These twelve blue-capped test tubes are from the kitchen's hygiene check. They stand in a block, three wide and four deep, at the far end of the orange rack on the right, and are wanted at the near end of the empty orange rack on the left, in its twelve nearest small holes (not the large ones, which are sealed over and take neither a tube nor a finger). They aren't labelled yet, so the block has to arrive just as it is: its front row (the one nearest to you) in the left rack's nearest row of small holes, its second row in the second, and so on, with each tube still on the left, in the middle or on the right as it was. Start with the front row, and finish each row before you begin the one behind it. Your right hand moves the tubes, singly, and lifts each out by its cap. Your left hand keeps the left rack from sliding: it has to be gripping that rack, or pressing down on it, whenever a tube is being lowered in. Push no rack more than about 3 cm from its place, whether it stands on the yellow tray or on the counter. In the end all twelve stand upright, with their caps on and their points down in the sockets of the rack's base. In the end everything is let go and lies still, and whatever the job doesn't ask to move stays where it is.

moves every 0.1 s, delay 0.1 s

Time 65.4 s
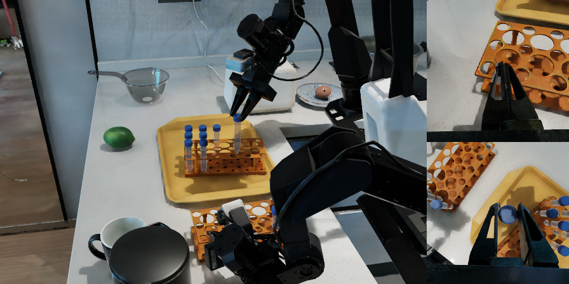C531 R514611459454575452427499568020 L498649411454529584588505547000

R523502445499495500490 L507515498498499494500
R523503446499495500490 L507514498499499494500
R523506447499495500490 L506514497499499494500
R522508447499495500490 L507514498499499494500
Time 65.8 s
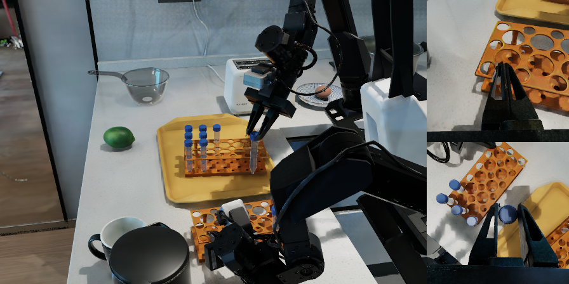C531 R522612440457575449423499564020 L498649411454529584588505547000

R518513456499496500490 L507514498499499494500
R515516466 L507514498498499494500
R508517482 L507514498498499494500
R504517491 L507514497499499494500
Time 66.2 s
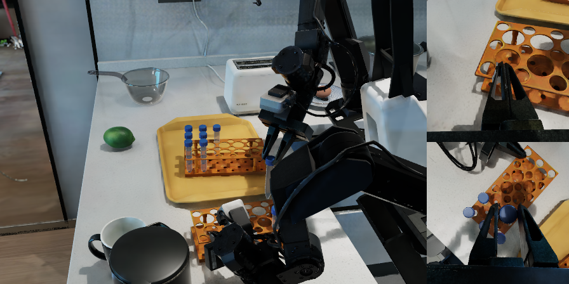C531 R528618428459575448421499561020 L498649411454530584588505547000

R501515498 L507514497499499494500
R501512500 L507515497499499494500
R500507500 L506514498499499494500
R500506500 L506514498499499494500
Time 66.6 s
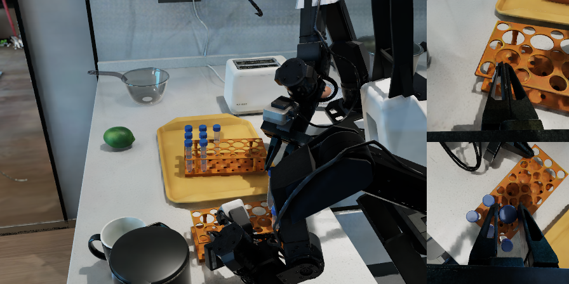C531 R528622426459574447421500561020 L498649411454530584588505547000

R500503500 L507515498499499494500
L507514498499499494500
L507515497499499495500
L507515497499499495500
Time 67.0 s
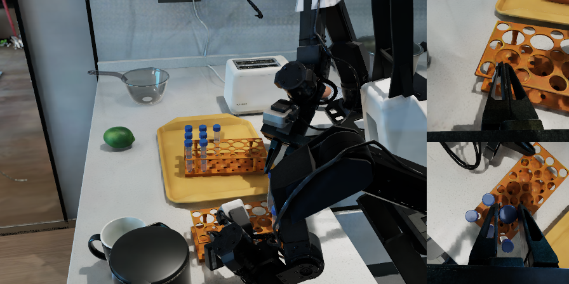C531 R528623426459574447421500561020 L498649411454530584588505547000

L507514498499499494500
L506514497498498494500
L507515497498498494500
L507515498498498494500
R500502500 L507514498499499494500
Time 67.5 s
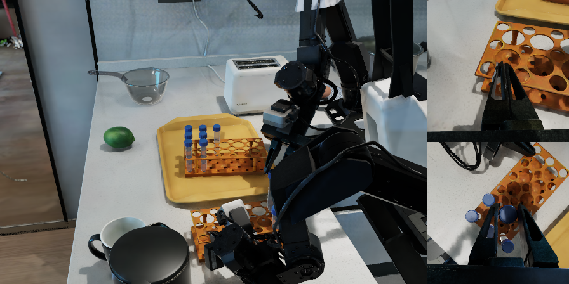C531 R528623426459574447421500561020 L498649411454529584588505547000

R501504501501499500490 L507514498499499494500
R501509501 L506514497498499494500
R501512501 L507514497498499494500
R500516501 L507514498499499494500
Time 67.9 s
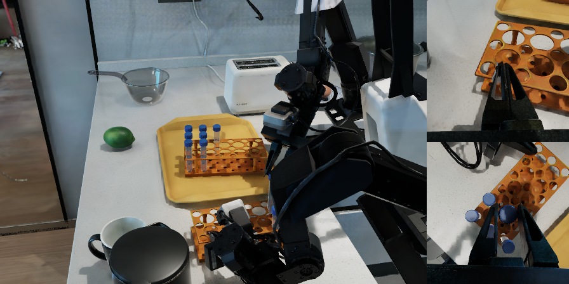C531 R529625426459574447421500561020 L498649411454530584588505547000

R500517501 L507514498499499494500
R500519501 L507514498499499494500
R500521501 L507514497499499494500
R500521501 L507514497499499494500
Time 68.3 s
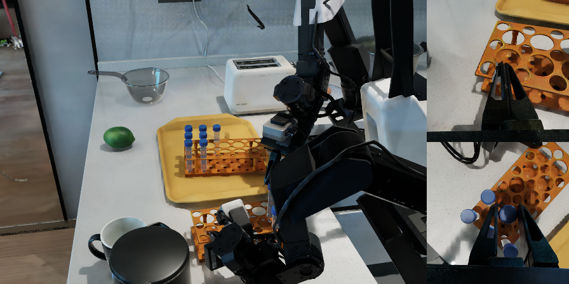C531 R529631425459574447421500561020 L498649411454530584588505547000

R500520501 L507514498499499494500
R500515501 L507514498499499494500
R499511501 L507514497499499494500
R499506500 L507514497499499495500
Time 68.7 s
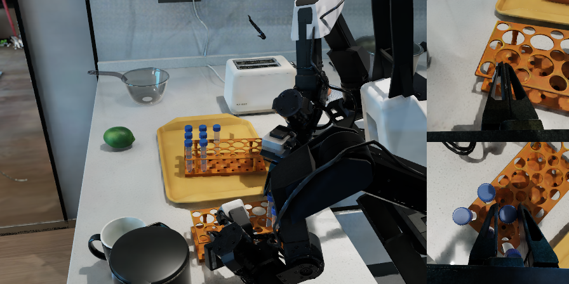C531 R529638426459575447421500561020 L498649411454530584588505547000

R499502500 L507514497499499495500
L507514498499499494500
L507514498499498494500
L507514497498499494500
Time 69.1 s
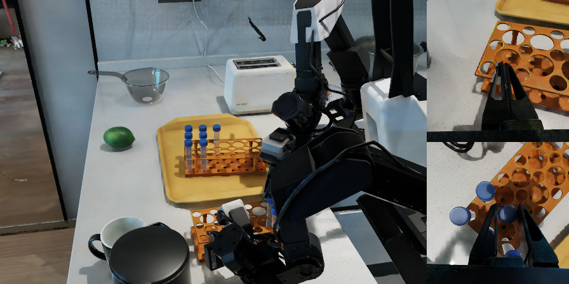C531 R529639426460575447421500561020 L498649411454529584588505547000

L507515498498499494500
L507515498499499494500
L507515498499499494500
L507515497499499494500
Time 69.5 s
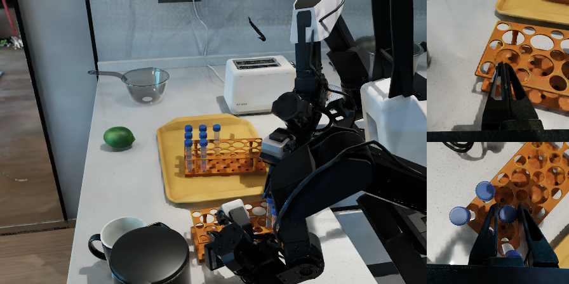C531 R529639426460575447421500561020 L498649411454530584588505547000

R500500500499500500514 L507515497499499494500
R500500500499500500505 L507515498499499494500
L507515498499499494500
L507515498499499494500
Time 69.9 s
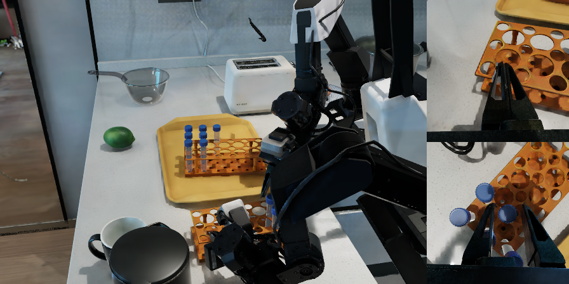C531 R529639426459574447421500561027 L498649411454530584588505547000

L507515498499499494500
L507515498499499494500
L507515497499499494500
R500492499 L507515498499499494500
R499485498 L507515498499499494500
R499478498 L507515498499499494500
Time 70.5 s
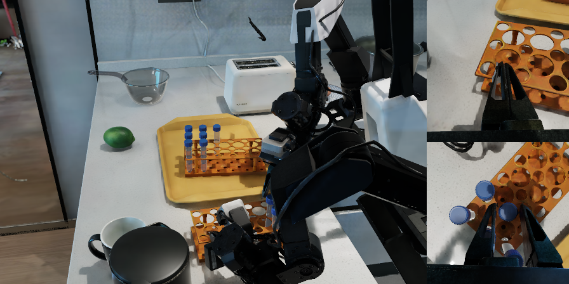C531 R529638426460575447420500560025 L498649411454530584588505547000

R498473497 L507515498499499494500
R496470507 L506515497499499494500
R494468516 L507515498499499495500
R486473534499503501500 L507515498498499494500
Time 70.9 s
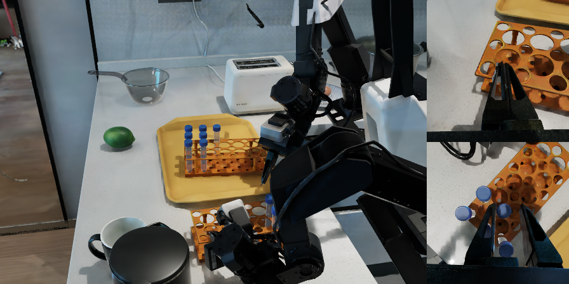C531 R528627428460574447420500560025 L498649411454529584588505547000

R482481549500504500500 L507515497498498494500
R478490560501505500500 L507515497499498494500
R477493562500505500500 L507515498499499494500
R476497563500505500500 L507515498498499494500
